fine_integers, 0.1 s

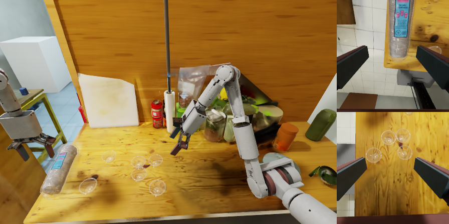R 544 -26 183, 0 46 -89, 100 0 1, 78. L 527 468 147, -7 -1 -100, 15 -99 0, 78. Base. Camera 109 0 623, 83 -2 -55, -3 -100 0
54366,-2628,18339,-19576,-19602,-4786,7810,52718,46833,14656,31260,2355,-1141,7793,0,0,0

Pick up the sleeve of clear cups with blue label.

54366,-2624,18333,-19596,-19600,-4797,7810,52889,46384,14024,31270,2348,-731,7793,0,0,0
